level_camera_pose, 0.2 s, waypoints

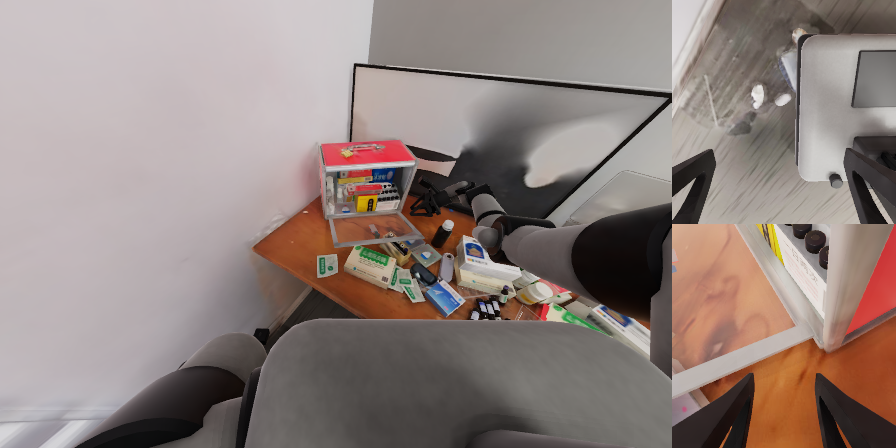R 313 502 565, -72 68 16, 34 14 93, 42. L -229 756 76, 0 100 9, 100 0 -1, 89. Base. Camera 569, 0 72 70, 100 -1 0
R578626391428568516534514593042 L443689269500600509600500499089 B500500500

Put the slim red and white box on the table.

R578621393428568516534513593042
